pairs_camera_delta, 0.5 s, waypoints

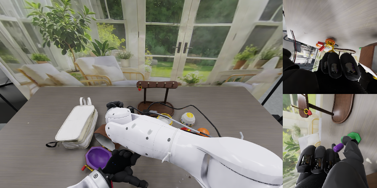R -96 96 650, 45 26 85, 72 46 -52, 37, tips -23 -129 207, -11 -168 202, -10 -118 108, 4 -115 107, 15 -113 96. L 2 280 471, 78 51 36, 20 -75 63, 91, tips -63 103 195, -44 215 193, -8 128 111, 4 125 96, 20 119 86. Camera 616, 0 -73 -68

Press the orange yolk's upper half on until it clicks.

R: position x=-6 y=-26 z=-40 rotation rx=-0.6 ry=+0.2 rz=+2.5 grip=+3 thumb thumb_x=+0 thumb_y=+0 thumb_z=+0 index index_x=+0 index_y=+0 index_z=+0 | L: position x=+0 y=+0 z=+0 rotation rx=+0.0 ry=+0.1 rz=+0.0 grip=+2 index index_x=+1 index_y=-1 index_z=+0
